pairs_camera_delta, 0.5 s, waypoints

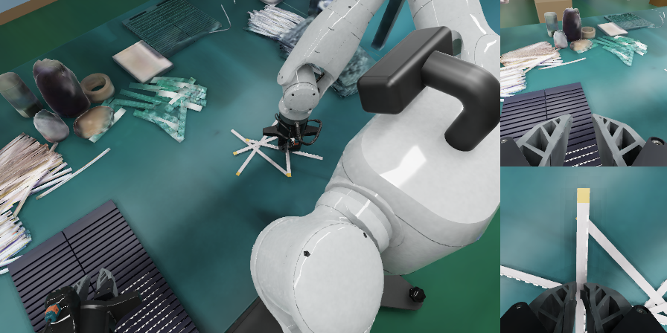R 109 -53 918, -1 53 85, -100 1 -1, 8. L -259 186 521, -32 -34 88, 92 -35 20, 19. Camera 798, 0 -51 -86

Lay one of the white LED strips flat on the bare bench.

R: position x=-123 y=+39 z=-12 rotation rx=+1.9 ry=-14.1 rz=-23.1 grip=-8 | L: grip=-1
